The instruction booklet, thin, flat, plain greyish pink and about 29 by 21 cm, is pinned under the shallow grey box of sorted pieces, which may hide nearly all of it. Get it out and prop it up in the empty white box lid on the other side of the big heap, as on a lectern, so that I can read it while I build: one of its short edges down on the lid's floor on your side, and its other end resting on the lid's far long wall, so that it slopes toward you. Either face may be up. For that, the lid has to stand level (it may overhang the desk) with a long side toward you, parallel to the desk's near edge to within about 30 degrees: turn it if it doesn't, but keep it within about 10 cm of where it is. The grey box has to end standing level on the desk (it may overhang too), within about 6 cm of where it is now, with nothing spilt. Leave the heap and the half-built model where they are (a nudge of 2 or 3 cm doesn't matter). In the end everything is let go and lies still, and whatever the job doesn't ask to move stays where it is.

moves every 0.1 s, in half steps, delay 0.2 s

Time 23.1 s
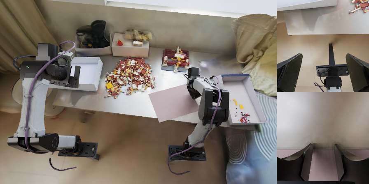C562 R600732367557581516527500404043 L420666349503587549598507481083

R382526414475502534500 L531508502522504513500
R378526411475504534500 L531504502522502513500
R380524413477508534500 L529504502522502511500
R380524415477510534500 L529502502522502511500
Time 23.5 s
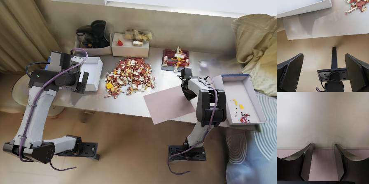C562 R589732365555582516528500404043 L427669347502584554595515474081

R382524416477512534500 L527504502522502511494
R381524419477512534500 L529502502522502511494
R379524419477512534500 L526502500522500509495
R500500500500500500500 L500500500500500500500
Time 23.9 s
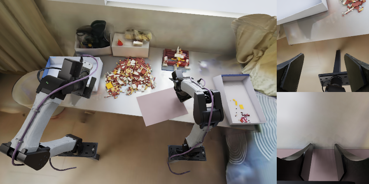C562 R579732362554583516527501404043 L434672346501581559592522468076

R500500500500500500500 L500500500500500500500
R513502504 L496496503
R510502499 L508494497
R508502497 L506494497
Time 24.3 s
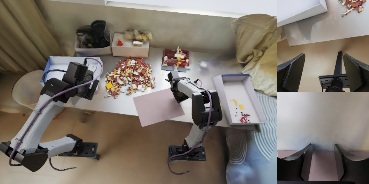C562 R576732361554583516526502404043 L435674346500580560592524468075

R508502497 L504494497
R508504497 L502494500
R508502497 L502494500
R508502497 L502494500
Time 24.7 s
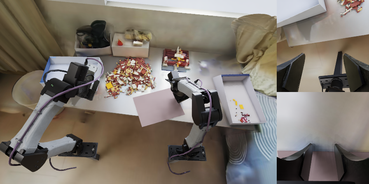C562 R576732361554583516526502404043 L435674346500580560591524467075

R491512479488502512500 L513500494505506503486
R474520461479502519500 L527506490509510507486
R450522449478504526500 L534512487514512510491
R427524434478508530500 L530512487518508511500
R406524425479510534500 L527506492522504509500
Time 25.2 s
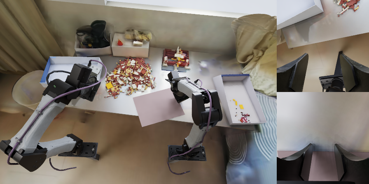C562 R576732361554583516526502403043 L440676343503580560588527460062

R384524416477510536500 L526504496524502509500
R374524414477512538500 L526504498524500509500
R374524416477514538500 L526506498524500509500
R500500500500500500500 L500500500500500500500
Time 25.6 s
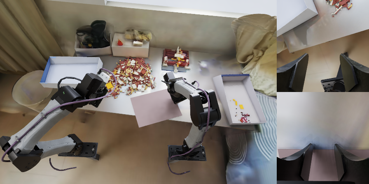C562 R568731359553583517524504403043 L446679340503577564582535454061

R500500500500500500500 L500500500500500500500
R521502507 L496496503
R518502501 L506494497
R518502501 L504494497
